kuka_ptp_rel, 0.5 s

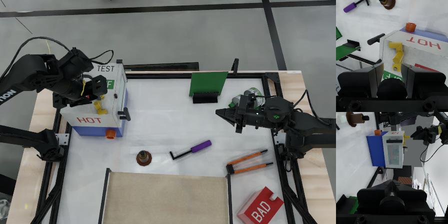R joints -15 41 17 14 -1 91, 83 -164 222, 26 95 -17, 6 16 98, 0. L joints 28 68 84 -83 1 -71, 100 250 285, 16 -35 -92, -10 92 -37, 28. Camera -304 9 1034, 43 0 -90, -1 -100 -1

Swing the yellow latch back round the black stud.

L: PTP_REL {A1 -0.03, A2 -2.07, A3 -7.56, A4 5.56, A5 0.34, A6 -2.89}
L: GRIP(28.0)
